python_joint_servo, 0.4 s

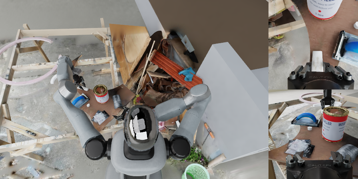R joints -142 -58 88 134 92 1 38, 328 148 81, 41 75 -52, 87 -49 0, 76. L joints 136 55 -59 -32 -59 -41 80, 579 438 19, -10 -24 -96, -92 39 0, 30. Camera -187 41 1190, 54 -3 -84, -1 -100 2
right.servo_j([-2.482, -1.011, 1.530, 2.346, 1.610, 0.020, 0.669])
right.gripper.move(0.076)
left.servo_j([2.379, 0.962, -1.033, -0.564, -1.029, -0.721, 1.398])
left.gripper.move(0.030)

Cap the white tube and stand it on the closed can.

right.gripper.move(0.075)
left.servo_j([1.846, 0.795, -0.824, -1.317, -0.539, -0.334, 0.888])
left.gripper.move(0.015)
